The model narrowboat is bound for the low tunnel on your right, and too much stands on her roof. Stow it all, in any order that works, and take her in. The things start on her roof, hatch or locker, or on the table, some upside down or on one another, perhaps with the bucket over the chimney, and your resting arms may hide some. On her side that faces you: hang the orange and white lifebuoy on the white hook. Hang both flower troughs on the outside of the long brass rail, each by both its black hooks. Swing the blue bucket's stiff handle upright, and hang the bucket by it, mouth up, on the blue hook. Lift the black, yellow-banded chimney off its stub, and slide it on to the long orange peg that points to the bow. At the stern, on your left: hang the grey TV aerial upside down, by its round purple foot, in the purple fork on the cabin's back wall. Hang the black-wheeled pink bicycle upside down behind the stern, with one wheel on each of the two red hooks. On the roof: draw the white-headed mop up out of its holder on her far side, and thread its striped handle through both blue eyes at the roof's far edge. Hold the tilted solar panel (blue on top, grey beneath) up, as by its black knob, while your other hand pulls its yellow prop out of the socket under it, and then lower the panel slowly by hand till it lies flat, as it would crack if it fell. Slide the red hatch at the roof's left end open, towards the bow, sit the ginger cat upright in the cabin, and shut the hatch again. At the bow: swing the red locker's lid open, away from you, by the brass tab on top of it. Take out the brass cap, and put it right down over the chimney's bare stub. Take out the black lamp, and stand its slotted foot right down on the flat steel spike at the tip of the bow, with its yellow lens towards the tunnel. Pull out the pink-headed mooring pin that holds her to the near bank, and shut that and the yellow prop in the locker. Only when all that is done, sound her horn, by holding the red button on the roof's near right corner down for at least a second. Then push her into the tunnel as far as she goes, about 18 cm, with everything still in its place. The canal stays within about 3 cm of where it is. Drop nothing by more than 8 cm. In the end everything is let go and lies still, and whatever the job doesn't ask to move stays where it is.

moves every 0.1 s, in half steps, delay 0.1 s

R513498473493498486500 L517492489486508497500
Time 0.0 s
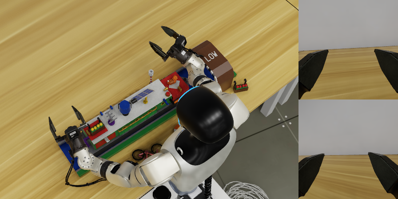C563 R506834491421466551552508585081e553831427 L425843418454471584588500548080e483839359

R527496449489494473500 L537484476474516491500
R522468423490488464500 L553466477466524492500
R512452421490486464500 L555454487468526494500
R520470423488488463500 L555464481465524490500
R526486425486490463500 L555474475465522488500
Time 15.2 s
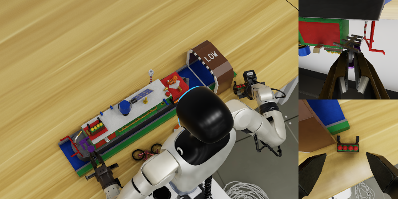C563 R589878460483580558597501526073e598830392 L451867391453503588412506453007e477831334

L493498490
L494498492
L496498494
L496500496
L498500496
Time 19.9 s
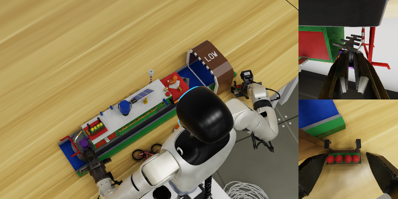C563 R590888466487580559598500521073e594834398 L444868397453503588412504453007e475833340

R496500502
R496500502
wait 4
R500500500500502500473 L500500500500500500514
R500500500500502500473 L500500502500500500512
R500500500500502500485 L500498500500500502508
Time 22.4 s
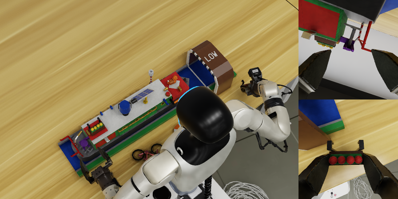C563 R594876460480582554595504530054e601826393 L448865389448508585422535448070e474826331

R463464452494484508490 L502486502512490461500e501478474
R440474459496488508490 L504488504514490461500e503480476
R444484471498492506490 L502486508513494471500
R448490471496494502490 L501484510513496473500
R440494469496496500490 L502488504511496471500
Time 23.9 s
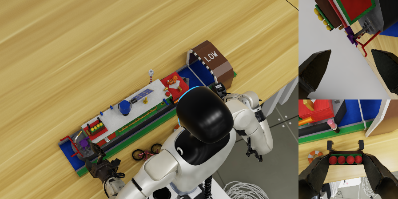C563 R553869437466585541589515544054e588838387 L448859389444528578475584452070e471814324

R424502454492488502490 L506484508515494471500
R422502454492490502490 L507484510515492471500
R420502456492490504490e484506509 L507484510515494473500
R418500454490490505490e491504513 L507484510515494471500
R416500454490490505490 L507484510515494471500
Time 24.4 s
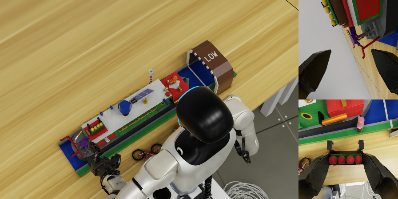C563 R540869430465586538587515547054e579842388 L449857389445533577493590457070e471811323

R413500450488490507490 L507484512513492471500
R419502452490490505490 L509484512513492473500
R420502454492492502490e462508510 L509484512515492473500
R424502456494492500490e465506512 L509484512515492473500
R424502454494492500490 L507484514515492473500
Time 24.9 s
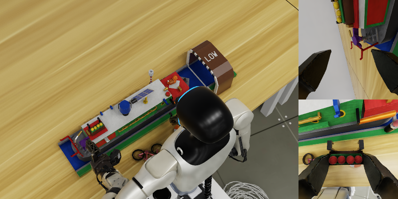C563 R523869423462587532585519550054e570845390 L449855390446538575515592464070e471808322

R419500452494492502490 L509482514515492471500
R430500462496490500490 L509484512515492473500
R434498469502490498490 L509484514517490471500
R433498475506492498490 L509482518518488467500
R446494493516492495490 L509482520518486463500
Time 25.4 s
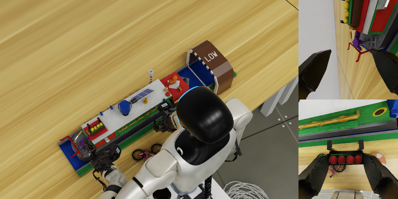C563 R507869417462587530583518553054e560845391 L450854391449544574539588475070e471806322

R463492512526494495490e464494494 L511482519518484461500e506506494
R479490529534494492490e478496497 L513484519518482461500e508514494
R490488541540494490490 L511482521518482463500
R493490526528494493490 L509482524518482465500
R488492503512496499490 L511484523518480465500
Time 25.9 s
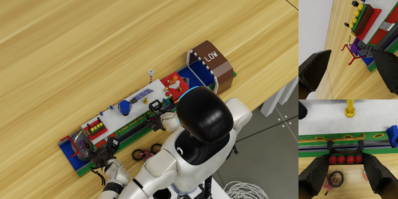C563 R504869424467582548583501556054e555845392 L451853393451550571564576490070e471808321

R485492489e487496481 L513486525516478465500
R485492489500494504490e485496477 L513488525514478467500
R490492493 L511490521514478467500
R492492496 L511492519512478467500
R490494493 L511490519512476467500
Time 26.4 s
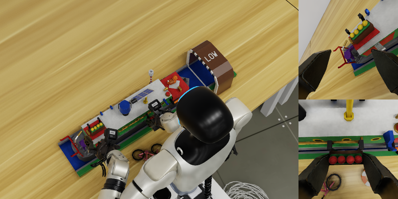C563 R504868425468580550582498557054e554844390 L454852398454557568583554512070e472817325

R492496492 L511490519512476467500
R494498494 L511492517512476467500e499528528
Re491496484 L507494516512476467500e497522526
Re493496484 L505494510509484478500
L505494510509482478500
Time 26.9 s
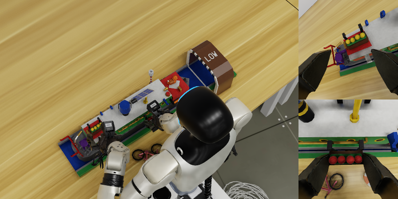C563 R502868423465580549581500558054e553844389 L457852402457563565590530531070e472825331

R504502504 L503490514511478475500
L503492512509484480500
L502494508509482480500
L500492508511478477500
L503490512513472471500
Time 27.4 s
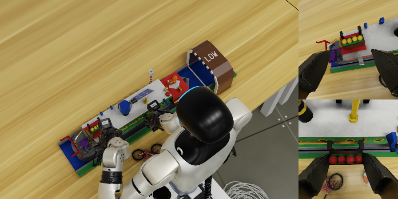C563 R503868424466580549582499558054e553844388 L458853404458567562589516543070e473828335

L501488510512470469500
L502490508509480480500
L500492504507490490500
L498490504506496498500
L498490504
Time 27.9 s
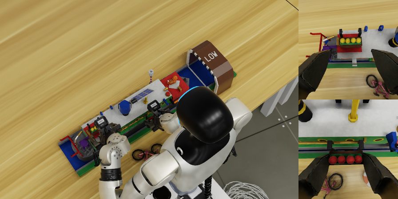C563 R503868424466580549582499558054e553844388 L458852405460571559583501556070e474831338

L498490504
L498490504
L500492504
L500494504
L500496502
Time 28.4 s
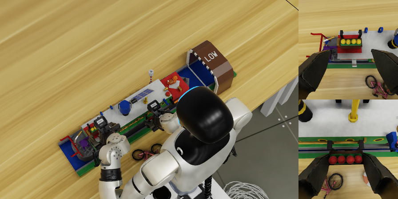C563 R503868424466580549582499558054e553844388 L458852405460570559582499557070e474831338

L500496502
hold
hold
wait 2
R494504504498500498490
R490506509
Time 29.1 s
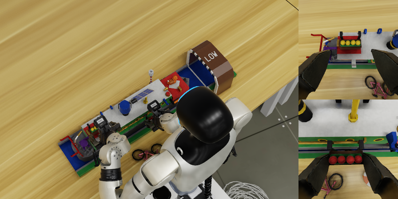C563 R502868424466580549582500558054e553844388 L458851405460569560582499557070e474831338

R489510511496500496490
R494508506
R498506504
hold
R498506500
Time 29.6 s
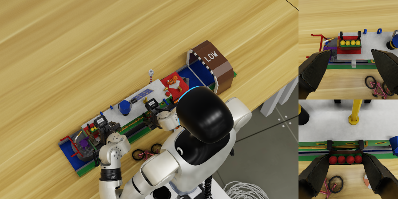C563 R501869425467581548582499557054e551844390 L458851405460569560582499557070e474831338

R498512500
R498516500
R498514498
R498508498
hold
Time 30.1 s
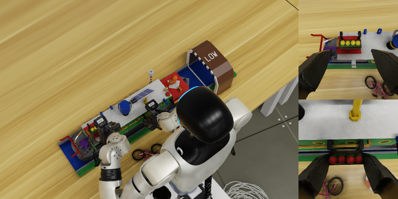C563 R501871425467582548582500557054e552844390 L458851405460569560582499557070e474831338

hold
hold
L493512510498500498500
L485522519496500498500
L481528521494498496500
L485524513494498498500
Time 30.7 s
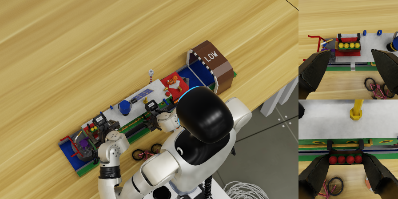C563 R501872425467582548582500557054e552844390 L457853408461571559582498557070e473831340

L490514505
L494508500
L494508504
L490512507
L488514509
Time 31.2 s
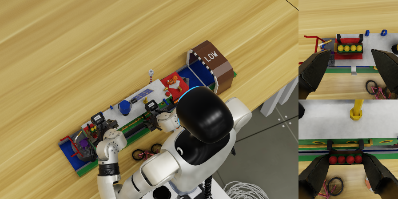C563 R501872425467582548582499557054e552844390 L456856409462572558582498557070e473832342

L488514509
L490512509
L490512509
L490512509
L492510508
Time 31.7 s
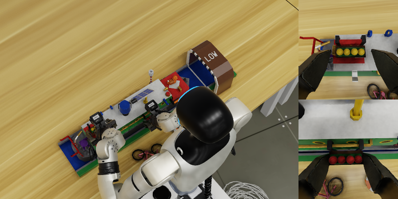C563 R501872425467582548582499557054e552844390 L454858411462572558582499557070e473832343

L494506506
L494502502
L496500502
L496500502
L496500500
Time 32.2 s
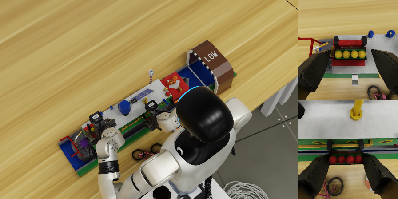C563 R501872425467582548582499557054e552844390 L454859412462572558582499557070e474832344

hold
hold
hold
R500500500500500500514 L500500500500500500475
R500500500500500500509 L500500500500500500475
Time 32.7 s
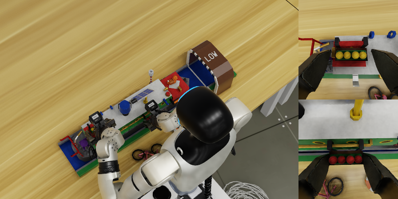C563 R501872425467582548582499557055e552844390 L454859412461572558582499557064e474832344

R500500500500500500505 L500500500500500500487
L500500500500500500492
L500500500500500500492
L500500500500500500492
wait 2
R509478487
R509478487e497498486 Le500500500
R506484492e502500496 Le500500500
